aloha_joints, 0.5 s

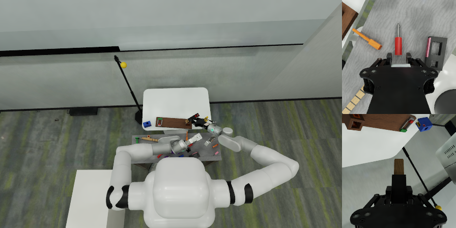R joints 47 66 -85 -105 -91 3 -5, 443 -134 256, 58 68 -44, -51 73 46, 24. L joints -44 12 94 -83 -68 48 27, 297 -98 77, 19 -29 -94, -88 -47 -3, 29. Camera 37 14 1368, 38 0 -93, -4 -100 -2
[-0.773, 0.205, 1.649, -1.456, -1.180, 0.833, 0.464, 0.41, 0.825, 1.157, -1.487, -1.824, -1.586, 0.047, -0.093, 0.34]

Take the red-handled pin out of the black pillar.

[-0.797, 0.202, 1.678, -1.455, -1.215, 0.812, 0.475, 0.42, 0.894, 1.022, -1.507, -1.559, -1.906, -0.006, -0.355, 0.00]
